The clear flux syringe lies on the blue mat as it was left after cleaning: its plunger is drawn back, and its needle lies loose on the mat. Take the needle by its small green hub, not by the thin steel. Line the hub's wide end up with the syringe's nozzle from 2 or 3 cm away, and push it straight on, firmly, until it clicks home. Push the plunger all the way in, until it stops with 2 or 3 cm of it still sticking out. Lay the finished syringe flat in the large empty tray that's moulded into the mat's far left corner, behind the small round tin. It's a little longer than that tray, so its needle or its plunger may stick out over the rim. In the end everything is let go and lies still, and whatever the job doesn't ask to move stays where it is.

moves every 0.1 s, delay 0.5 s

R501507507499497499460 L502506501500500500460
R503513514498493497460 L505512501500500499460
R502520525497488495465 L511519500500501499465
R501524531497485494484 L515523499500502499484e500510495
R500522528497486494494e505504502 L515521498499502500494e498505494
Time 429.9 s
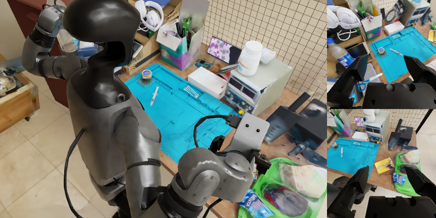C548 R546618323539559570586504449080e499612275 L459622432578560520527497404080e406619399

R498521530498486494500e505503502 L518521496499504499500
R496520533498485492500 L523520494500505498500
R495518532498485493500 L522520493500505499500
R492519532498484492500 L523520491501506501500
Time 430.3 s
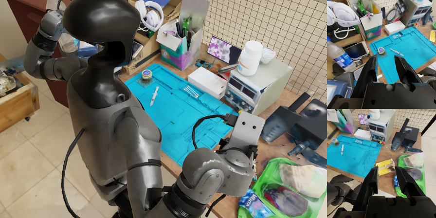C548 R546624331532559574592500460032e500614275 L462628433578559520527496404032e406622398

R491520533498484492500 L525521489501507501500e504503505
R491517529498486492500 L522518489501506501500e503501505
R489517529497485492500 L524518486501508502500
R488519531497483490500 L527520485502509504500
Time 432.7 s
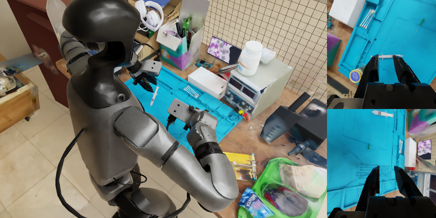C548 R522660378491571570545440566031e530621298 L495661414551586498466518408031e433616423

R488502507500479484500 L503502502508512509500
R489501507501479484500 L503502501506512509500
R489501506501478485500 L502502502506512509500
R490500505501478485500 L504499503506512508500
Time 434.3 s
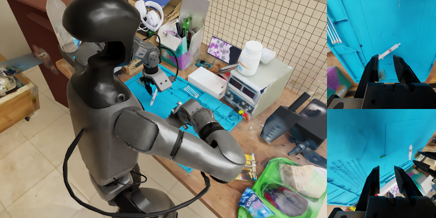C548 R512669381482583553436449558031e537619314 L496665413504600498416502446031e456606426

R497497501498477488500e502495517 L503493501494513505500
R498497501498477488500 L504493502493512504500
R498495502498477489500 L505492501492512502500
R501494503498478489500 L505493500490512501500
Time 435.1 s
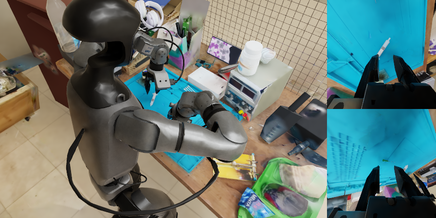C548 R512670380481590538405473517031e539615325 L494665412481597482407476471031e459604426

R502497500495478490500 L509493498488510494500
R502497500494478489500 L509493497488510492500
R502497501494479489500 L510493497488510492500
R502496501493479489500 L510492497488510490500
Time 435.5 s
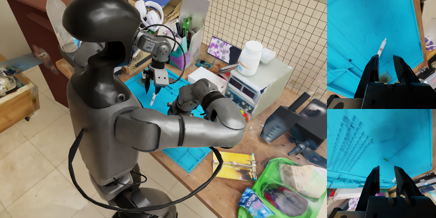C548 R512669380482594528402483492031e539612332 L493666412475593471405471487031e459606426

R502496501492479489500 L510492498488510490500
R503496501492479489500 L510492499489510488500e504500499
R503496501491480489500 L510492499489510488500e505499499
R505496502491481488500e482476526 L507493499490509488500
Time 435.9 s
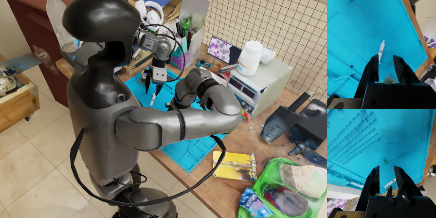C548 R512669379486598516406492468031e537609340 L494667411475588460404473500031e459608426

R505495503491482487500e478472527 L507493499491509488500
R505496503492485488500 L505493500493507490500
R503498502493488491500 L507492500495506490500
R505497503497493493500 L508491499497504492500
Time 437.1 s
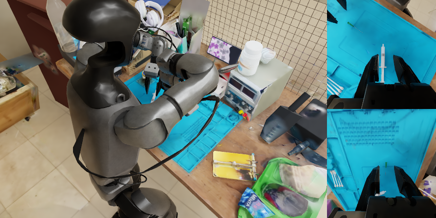C548 R514668380509599490428499430031e525597358 L495667411481581444403495524031e459613426

L501499501
hold
hold
hold
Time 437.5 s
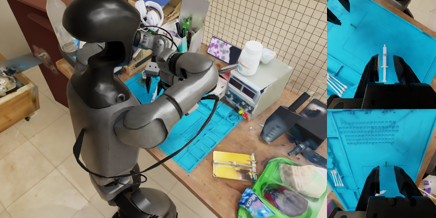C548 R514667380509599491429500430031e525597358 L496665410483581444403497525031e459612426

R498507502500501500485 L499506501500500500492
R495512503500502500485 L499512502500501500492
R495512503500502500492 L497513502500501500495
R498511502 L497513501
R499510501e496501504 L497512501
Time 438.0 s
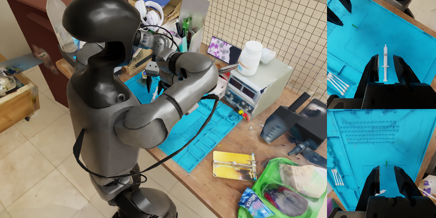C548 R514667380509599491429500430031e525597358 L496665410484581444403498525031e460613426

R498510500e496500504 L497512501
R499508500 L497510500e507501498
R499508500 L497509500e507500499
R500508500 L496510499
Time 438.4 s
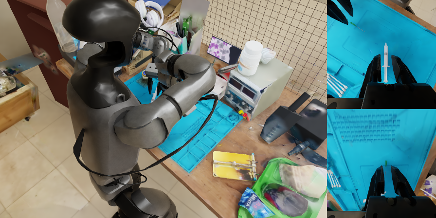C548 R512670381509599491428500431017e524599360 L496667411484581444403499525023e460614426

R500509500 L497510499
R500508500 L498509499
R500505501 L496507499
R501504501 L496505499
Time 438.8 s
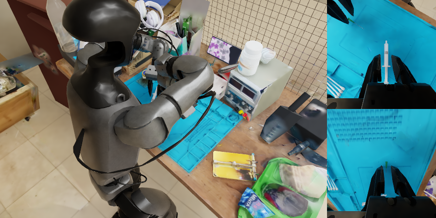C548 R512673381509599491428500431017e523600361 L496670411484582444403499525023e461615425

R501504500 L496504499
R501504500 L495504499
R501504500 L495504499
R501504500 L496504499
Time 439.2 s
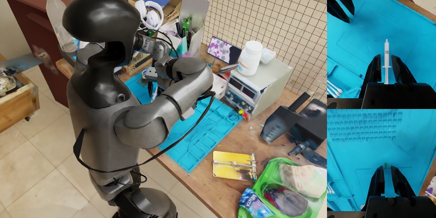C548 R512674381508599490427499431017e523601361 L497672411485581444403499525023e463615425

R501504500 L497503500
R501504500
R501504500
R501504500
R501504500
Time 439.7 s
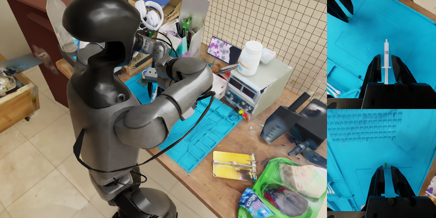C548 R512674381508599490427499431017e523601361 L496673411484581444403498525023e463616425

R501504500
R501504500
R501504500500500499484 L500500500500501501477
R501504500500500499484 L500500500500501501477
R498504497499500501495 L499500501500500501489
R497504497 L499500501500500501492
R497504497 L499500501500500501492
R498503497 L500500501500500500492
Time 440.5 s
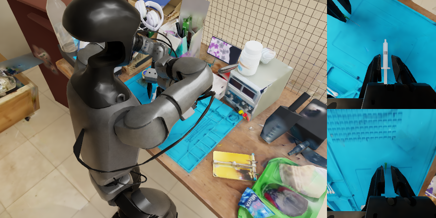C548 R513675382510599492427502431006e523601361 L496673411484581444403499526011e463616425

R498493497 L500494500
R498483497499501502498 L501488500
R501481499501509503498 L502482498499497501492
R504484502503516505498 L507478497498495501492
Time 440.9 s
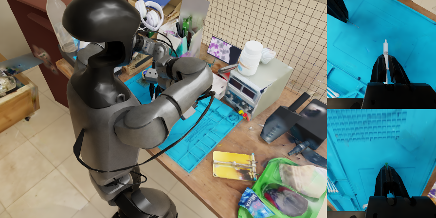C548 R513675382510599492427502432003e523601361 L496673411483581444404498527009e463616425

R504491503504521507498 L508483496497491503492
R505494504505522508498 L509489495496488504492
R505496504505522508498 L510493496496486505492
R505496505506522508498 L510493496496486505492
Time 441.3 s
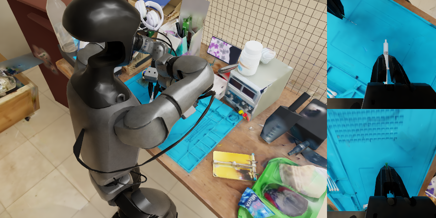C548 R513671381508599491425501433003e524599359 L495671411482581444403496525009e462615425

R505496506506522508498 L511493496496486505492
R504495506506523508498 L512493495496487505492e506493499
R504495507506522508498 L512493496496487506492e506493499
R504494507506522509498 L511495496496487506492
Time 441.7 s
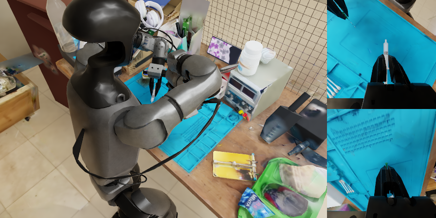C548 R515669381499600495411497455003e528599355 L496668410484578439401490514009e461612426

R504495507506522508498 L510496496496486506492
R504494508506523508498 L511494496496486505492
R504494508506523508498 L512494495496486505492
R503494507506522509498 L512493495497486505492
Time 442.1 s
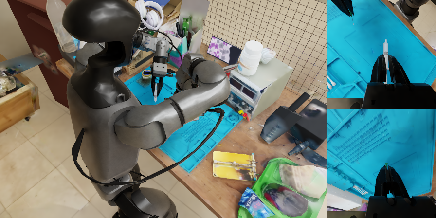C548 R517669382491600502402491480003e532600349 L499666409487574434402482499009e462612426

R504494507506522508498 L512493496497486505492
R504494507506522508498 L511493496496487505492
R504494507507522508498 L511494497496486506492
R505493508507522508498 L512494497497486505492
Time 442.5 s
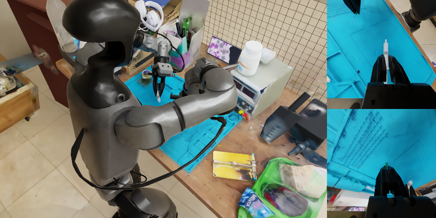C548 R520668383485598512402484507003e536601344 L500666408492570429405472483009e463611425

R504493509507522508498 L512494496497486505492
R504492510507522509498 L511493496496487505492
R505492509507522509498 L511493496496486506492
R505491509507522508498 L512493497497486505492
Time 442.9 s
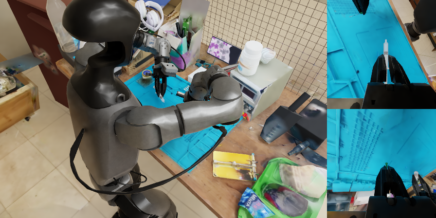C548 R522668384482596522409475532003e538602338 L502666407498566425412463470009e463610425

R506491509507522508498e502510482 L511493497497486505492
R505491509507523508498e501511483 L511493497497487505492
R506491509507522508498 L511493497497486506492
R507488511508522507498 L512494497497486506492
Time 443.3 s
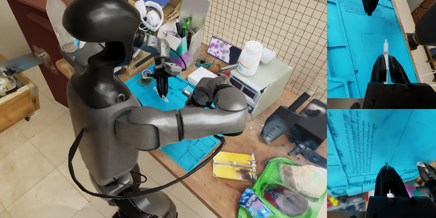C548 R524668385481593533423465553003e539605331 L504665406504563422422453458009e463610425

R507490509508522507498 L511493496496486505492
R507490509507523507498 L512493497496487505492
R508490509507523507498 L512492496496487505492
R508490509507523507498 L513492497497487505492
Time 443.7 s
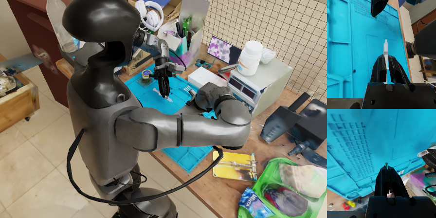C548 R526667387483589543443456570003e540608325 L506665405512561422435445448009e463609425

R508491507507522507498 L513492496497487504492
R508490507508522507498 L513492496497487504492
R509490507508523507498 L513491496496486504492
R509490507507523507498e498514496 L513491497497486505492
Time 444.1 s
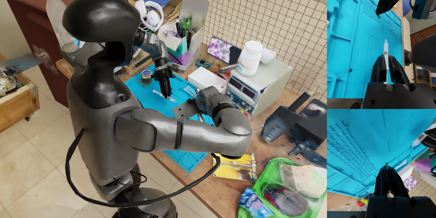C548 R528666389490585552468448579003e540610321 L507665404518559421450437441009e463608425

R509490508507523507498e498515499 L512491496497487505492
R510489508508522507498 L512491496497488504492e496504501
R505489508506515504498 L510492497497491502492e495506501
R498491507504508502498 L508492499498495500492
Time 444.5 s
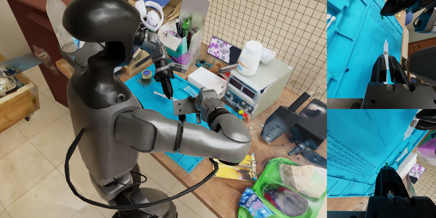C548 R531665391498581559494441581003e539613319 L509664403526558423465431437009e463608425

R494492506503503501498 L507492500500497498492
R493493505503502500498 L506494500
R493493506503502500498 L506494499500498499492
R492493506 L505495498
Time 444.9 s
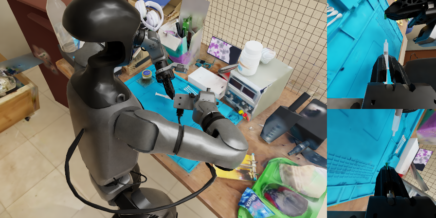C548 R534664393508578562520438576003e538617319 L511664401532557425481426435009e463608425

R496494505 L505495499e498505500
R498494503 L506494499e498505501
R499494503 L506494501501500497492
R499494503 L506494501501500497492
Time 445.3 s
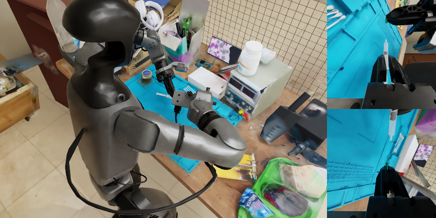C548 R531664394509578562524437574003e538618321 L512663401534558426483426435009e462609426

R499494503 L504496501
R499494503 L503497500
R500495503 L502498500
R500496503
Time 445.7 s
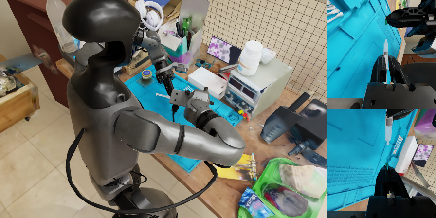C548 R531664394510577562525437574003e538619322 L512662401534557425484425436009e461610426

R500497502
hold
L499502500
hold
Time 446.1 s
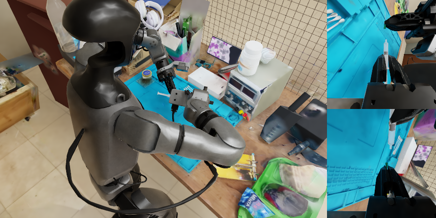C548 R530663395510577563524437574003e538619322 L513661401535557426483426435009e461610426

hold
hold
hold
R498499501
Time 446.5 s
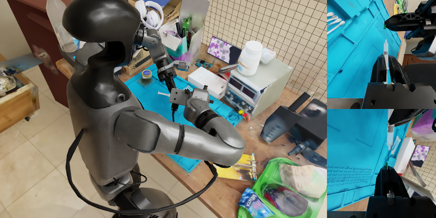C548 R530662395510576564524436573003e538619322 L513661401535557426483426435009e461610426

R495497502
R492497503
R491499503
R491501502
R491503501
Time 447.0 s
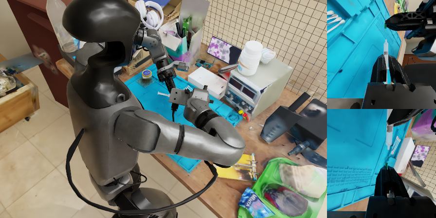C548 R530662395510576564524436573003e538619322 L513661401535557426483426435009e461610426

R490503501
R488504501 Le497506501
R487504501 Le497507501
R485502502 L502496500
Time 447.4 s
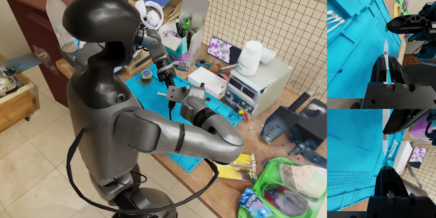C548 R528661397510576565524435572003e538619324 L513662401535557426483426435009e461611426

R485501502499496502498 L505495500
R483502502499495502498 L504495499500500497492
R472503505500490505498 L509491497499500495492
R460503508501486507498 L514487494499501492492
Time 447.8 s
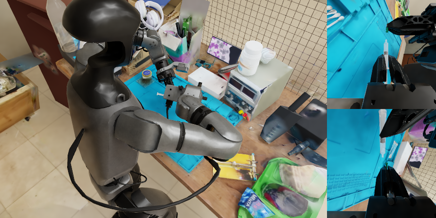C548 R526661397512576564525435572003e538620327 L512663401534557425485425436009e461611426

R447502510502481509498 L520482492498501490492
R435501513502476511498 L525476489497502486492
R438500512502476510498 L524476490497502486492
R440499510502477509498 L524476490497502486491e505506499
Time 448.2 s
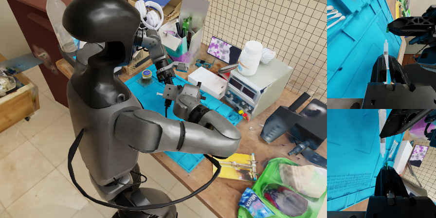C548 R526661398515576563527436572003e538621328 L512662401534558426485426435009e461612426

R442503503499478509498 L523477491497501486491e504505499
R460514491493486508498 L519480500499499489491
R470516490493489506498 L515483502499499491492
R481516487492493505498 L510487504500499493492
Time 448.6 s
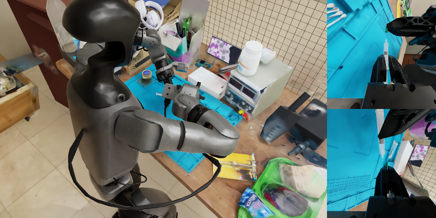C548 R525660401514574566527433569003e537621330 L512663401533559426485426434009e461612426

R490516485492496503498 L506491506500498495492
R497516483491499502498 L504493507501498496492
R496517485491500502498 L504494507501498497492
R501517485491502502498 L501496506501498498492
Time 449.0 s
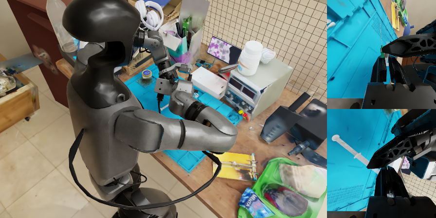C548 R518656404505569572520429567003e537622332 L514661398534555424481425437009e462614426

R505518485491503502498 L500498507501498499492
R507518485491503501498 L499499508501498500492
R509519484491505501498 L497499508
R511518485491506501498 L496499507501498501492
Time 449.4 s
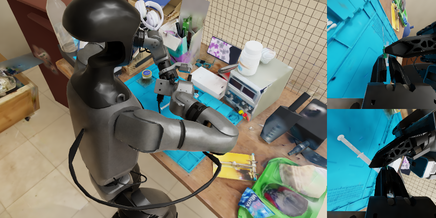C548 R517656403504569572519429568003e537621331 L515661398535555424480425437009e462614426

R512517485492506500498 L496499506
R514517485491506500498 L496500506501498502491e495505501
R515517485492507500498 L496501507501498502491
R514517485491507500498 L496501508501498502491
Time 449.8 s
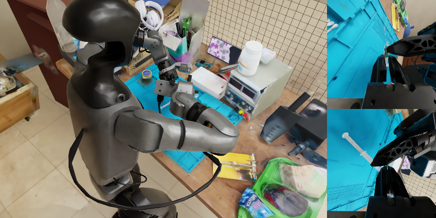C548 R518656403504570571518429568003e537621331 L515661399535556425480426436009e462614426

R511516486492506501498 L497501509501497501491
R507516487492504501498 L498501507
R501513490494501502498 L500499507
R498512492495500502498 L500499505
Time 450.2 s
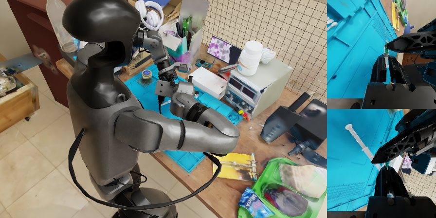C548 R519657402506570571519430569003e537621330 L514661399534555424481425437010e461614426

R498511492495500502498 L500499505
R498512492495500502498 L500500504
R498511493495500502498 L501499504
R498509494496500502498 L501499503
